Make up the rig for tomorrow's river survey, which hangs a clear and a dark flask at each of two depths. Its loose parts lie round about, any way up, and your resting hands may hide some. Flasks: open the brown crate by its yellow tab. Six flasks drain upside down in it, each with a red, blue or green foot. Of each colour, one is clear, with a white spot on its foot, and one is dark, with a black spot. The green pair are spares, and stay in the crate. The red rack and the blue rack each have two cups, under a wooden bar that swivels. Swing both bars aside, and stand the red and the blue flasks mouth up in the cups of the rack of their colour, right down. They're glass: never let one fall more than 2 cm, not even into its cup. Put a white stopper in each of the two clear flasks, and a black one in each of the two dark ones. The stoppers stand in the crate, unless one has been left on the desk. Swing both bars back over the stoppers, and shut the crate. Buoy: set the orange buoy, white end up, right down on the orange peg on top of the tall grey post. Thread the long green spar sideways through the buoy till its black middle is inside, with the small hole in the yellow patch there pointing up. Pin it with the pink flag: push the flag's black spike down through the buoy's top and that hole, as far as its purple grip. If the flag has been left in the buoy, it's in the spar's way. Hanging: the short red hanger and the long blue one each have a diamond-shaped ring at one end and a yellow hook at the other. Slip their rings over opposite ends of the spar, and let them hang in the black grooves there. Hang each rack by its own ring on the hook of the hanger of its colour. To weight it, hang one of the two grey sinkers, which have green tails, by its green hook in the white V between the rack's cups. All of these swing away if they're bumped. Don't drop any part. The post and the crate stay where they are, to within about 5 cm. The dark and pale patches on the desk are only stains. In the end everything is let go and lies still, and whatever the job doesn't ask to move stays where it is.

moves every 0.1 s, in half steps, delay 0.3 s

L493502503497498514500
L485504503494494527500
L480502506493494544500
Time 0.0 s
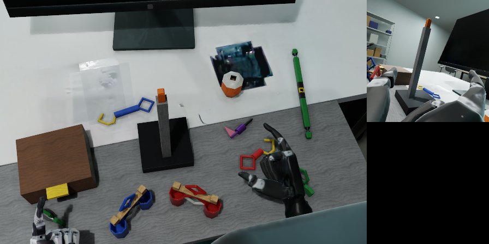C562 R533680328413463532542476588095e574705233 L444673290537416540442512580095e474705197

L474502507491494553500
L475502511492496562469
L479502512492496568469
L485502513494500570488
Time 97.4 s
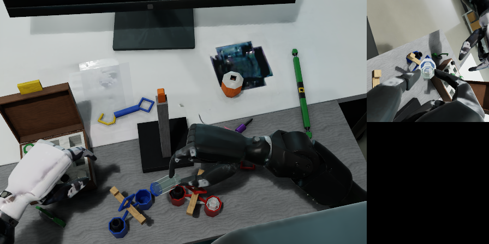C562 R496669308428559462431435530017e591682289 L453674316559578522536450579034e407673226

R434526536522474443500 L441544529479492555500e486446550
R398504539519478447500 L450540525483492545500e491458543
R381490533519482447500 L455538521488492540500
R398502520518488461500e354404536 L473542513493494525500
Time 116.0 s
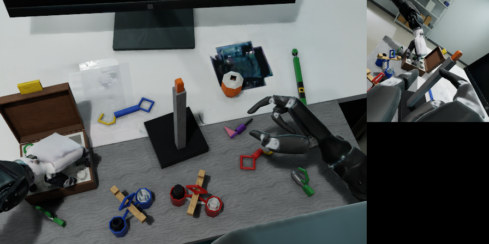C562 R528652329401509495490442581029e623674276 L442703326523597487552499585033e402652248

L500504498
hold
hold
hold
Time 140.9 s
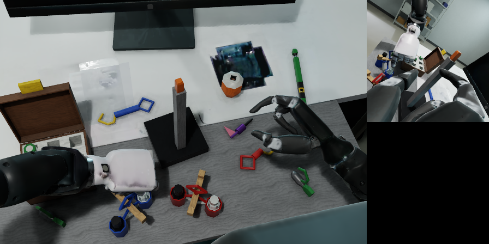C562 R529652329400508495491442581030e623675275 L476696314499600500600501509016e418615276

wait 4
L502500502501500494500
L504502503504500489500
L500506502502500492500
L496508497e504500503
L498506500e511490508
L498508498
L502506500
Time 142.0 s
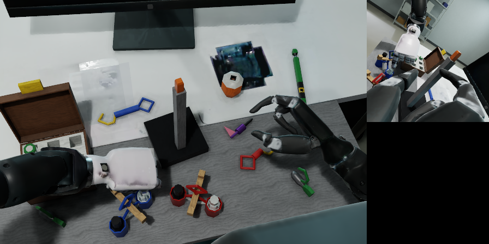C562 R529652329400508495491442581030e623675275 L478696315505600502600495508016e418616276

L500508500
L498510500e518488512
L498510498e522484515
L496512497
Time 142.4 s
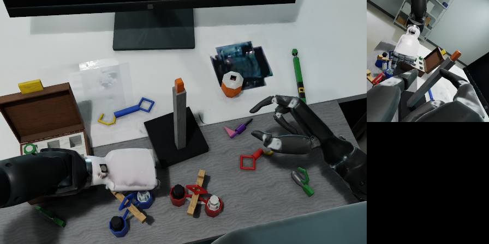C562 R529652329400508495491442581030e623675275 L478697315505600502600495508016e419615277

L498510500
L498510500
L498512498
L500510498e511500508
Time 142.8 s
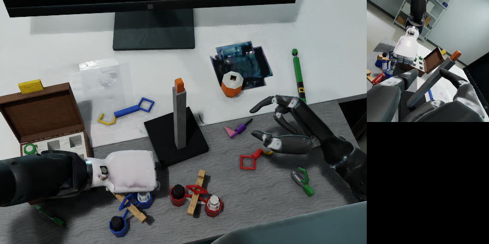C562 R529652329400508495491442581030e623675275 L477699315505600501600495508016e421614279

L500508498e511498508
L500504498
hold
hold
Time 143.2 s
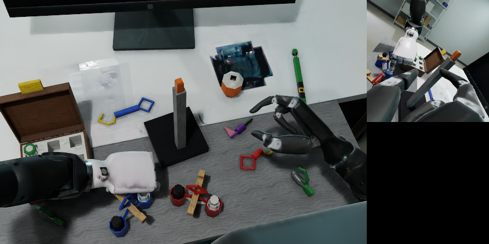C562 R529652329400508495491442581030e623675275 L477700315505600502599495509016e422614279

hold
L498500500500500500524
L500502500500500500524
L500502500500500500512
